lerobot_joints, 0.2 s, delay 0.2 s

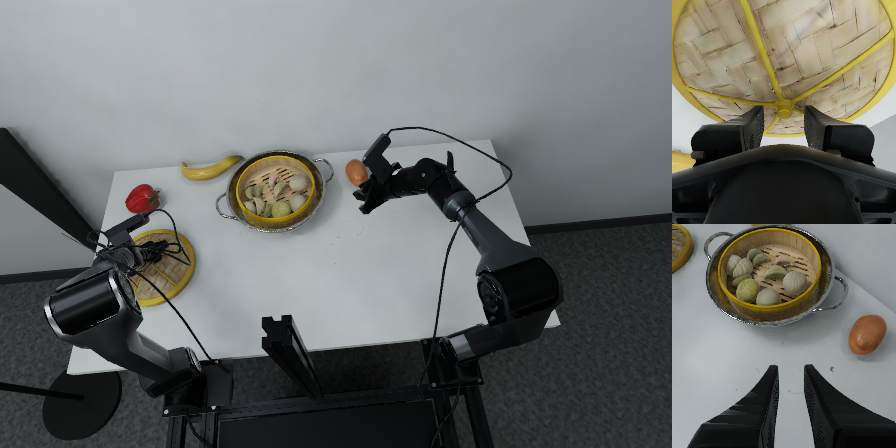R joints 13 86 -63 37 42 -58, 353 -121 212, 41 53 -74, 78 -63 -2, 19. L joints 24 91 -37 0 10 -7, 304 440 59, 41 25 -88, -51 86 0, 36. Camera -142 -36 949, 49 -2 -87, -8 -100 -2
{"right_j1.pos": 13.4, "right_j2.pos": 85.6, "right_j3.pos": -63.4, "right_j4.pos": 36.6, "right_j5.pos": 42.0, "right_j6.pos": -58.4, "right_grip.pos": 19, "left_j1.pos": 24.2, "left_j2.pos": 91.2, "left_j3.pos": -37.1, "left_j4.pos": 0.5, "left_j5.pos": 10.3, "left_j6.pos": -7.3, "left_grip.pos": 37}

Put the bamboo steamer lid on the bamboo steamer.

{"right_j1.pos": 13.4, "right_j2.pos": 85.6, "right_j3.pos": -63.4, "right_j4.pos": 36.6, "right_j5.pos": 42.0, "right_j6.pos": -58.4, "right_grip.pos": 19, "left_j1.pos": 24.1, "left_j2.pos": 91.2, "left_j3.pos": -36.9, "left_j4.pos": 0.5, "left_j5.pos": 10.3, "left_j6.pos": -7.4, "left_grip.pos": 32}
